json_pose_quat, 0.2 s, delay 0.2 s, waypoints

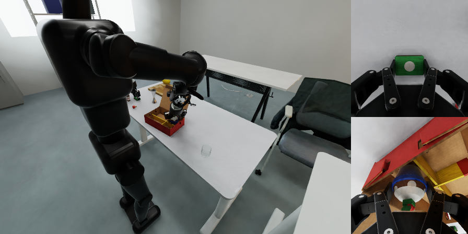R 371 -32 52, 23 39 -89, -88 48 -2, 60. L 370 465 15, 19 1 -98, 4 -100 0, 54. Camera -128 -590 602, 55 60 -58, 74 -67 1
{"right": {"position": [0.371, -0.032, 0.052], "rotation": [0.204, -0.498, 0.836, 0.110], "gripper": 0.060}, "left": {"position": [0.370, 0.465, 0.015], "rotation": [0.001, -0.995, -0.022, -0.097], "gripper": 0.054}}

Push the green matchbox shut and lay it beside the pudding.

{"right": {"position": [0.372, -0.032, 0.052], "rotation": [0.204, -0.498, 0.836, 0.109], "gripper": 0.066}, "left": {"position": [0.367, 0.467, 0.053], "rotation": [0.004, -0.995, -0.021, -0.093], "gripper": 0.013}}
